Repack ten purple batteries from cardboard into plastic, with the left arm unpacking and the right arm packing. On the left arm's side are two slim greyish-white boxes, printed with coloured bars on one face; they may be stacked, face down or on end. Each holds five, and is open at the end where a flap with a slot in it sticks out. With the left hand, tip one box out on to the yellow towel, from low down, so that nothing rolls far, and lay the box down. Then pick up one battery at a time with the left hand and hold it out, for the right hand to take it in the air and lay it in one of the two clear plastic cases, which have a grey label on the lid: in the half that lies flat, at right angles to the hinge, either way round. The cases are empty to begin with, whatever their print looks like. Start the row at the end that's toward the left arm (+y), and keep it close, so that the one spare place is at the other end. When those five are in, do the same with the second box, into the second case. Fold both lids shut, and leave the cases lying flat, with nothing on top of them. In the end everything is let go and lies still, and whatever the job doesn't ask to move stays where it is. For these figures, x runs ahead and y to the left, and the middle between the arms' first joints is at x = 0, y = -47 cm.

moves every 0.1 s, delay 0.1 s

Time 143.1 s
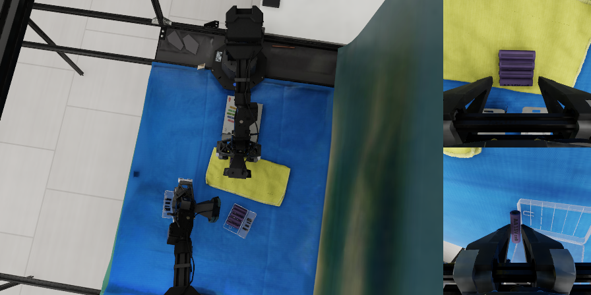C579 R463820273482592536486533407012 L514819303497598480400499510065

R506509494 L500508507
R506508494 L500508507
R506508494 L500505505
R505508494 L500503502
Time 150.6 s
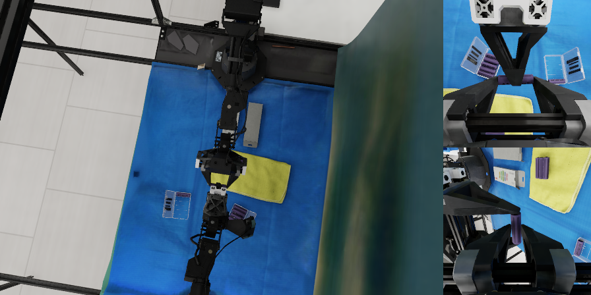C579 R498780276511564576492576436013 L498779276486566426401498516048

R502501499
R502500499 L502501500
R501500499500501500504
hold
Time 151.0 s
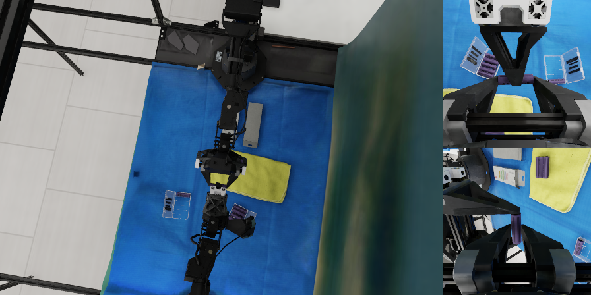C579 R498780276511565576492576436013 L498779276486566426401498517048

hold
hold
hold
L500500500500500500519
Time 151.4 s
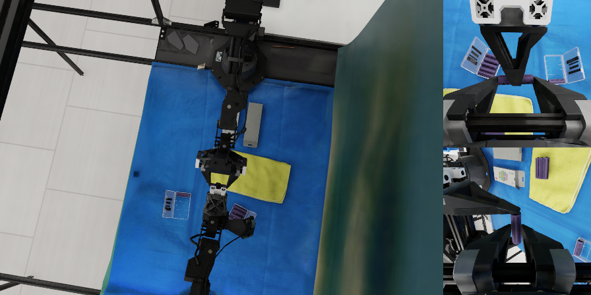C579 R498780276511565576492576436013 L498779276486566426401498516048

L501500500500500500519
L501499500499500500512
L500500500
hold
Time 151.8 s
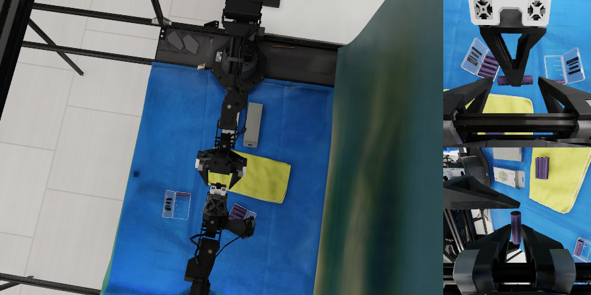C579 R498780276511565575491576436013 L498779276486565425401498517065

L500502501
L501502501
R497504488499499501500 L503505514502499500500
R494508477 L506510527503499500500
R477522479491499505500 L514527537513499498500
